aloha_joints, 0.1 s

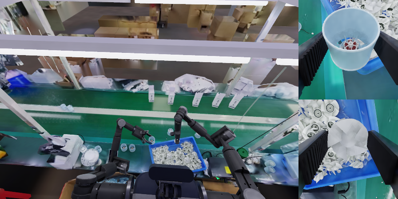R joints -18 88 35 -80 57 124 -25, 453 -137 200, 3 -13 -99, 100 -5 4, 46. L joints -117 -101 101 -99 -53 111 58, 464 82 151, -13 -79 -60, -99 16 0, 55. Camera -96 67 1258, 69 5 -72, 7 -100 0
[-2.049, -1.756, 1.755, -1.734, -0.926, 1.936, 1.009, 0.73, -0.310, 1.532, 0.616, -1.391, 0.997, 2.168, -0.440, 0.62]

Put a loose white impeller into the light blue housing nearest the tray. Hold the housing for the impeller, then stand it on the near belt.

[-2.053, -1.821, 1.833, -1.682, -0.860, 1.865, 0.994, 0.67, -0.292, 1.629, 0.679, -1.278, 0.991, 2.137, -0.374, 0.56]
